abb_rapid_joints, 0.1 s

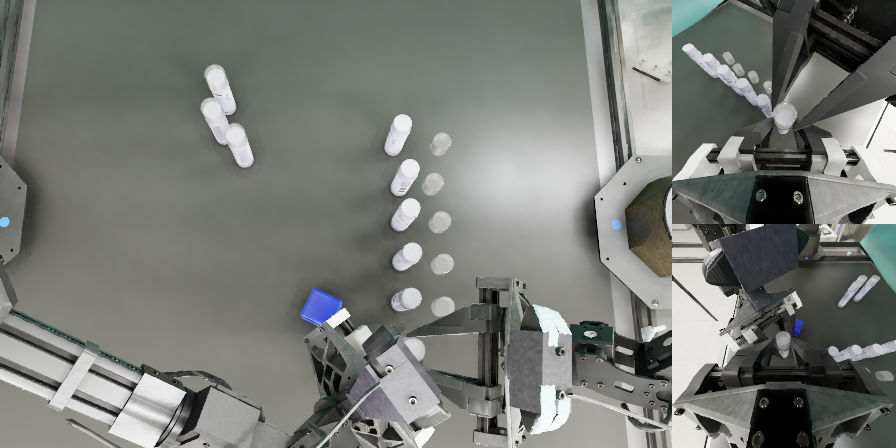R joints 43 -5 50 88 -39 -59, -153 -110 137, 7 85 -52, 100 -6 3, 24. L joints -29 39 -14 57 56 -95, -150 -102 83, 46 -60 -65, -80 -60 -1, 21. Camera -137 -3 677, 21 -3 -98, 1 -100 4
T_ROB_R: MoveAbsJ [43.0,-5.4,49.7,87.8,-39.1,-59.3], vmax, fine, tool0;
T_ROB_R: g_MoveTo 23.8;
T_ROB_L: MoveAbsJ [-28.9,39.0,-13.8,56.6,56.1,-95.3], vmax, fine, tool0;
T_ROB_L: g_MoveTo 21.3;

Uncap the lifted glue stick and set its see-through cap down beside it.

T_ROB_R: MoveAbsJ [44.3,-12.7,48.9,98.3,-40.8,-70.3], vmax, fine, tool0;
T_ROB_R: g_MoveTo 13.1;
T_ROB_L: MoveAbsJ [-29.0,39.2,-14.0,56.2,56.3,-95.0], vmax, fine, tool0;
T_ROB_L: g_MoveTo 10.6;
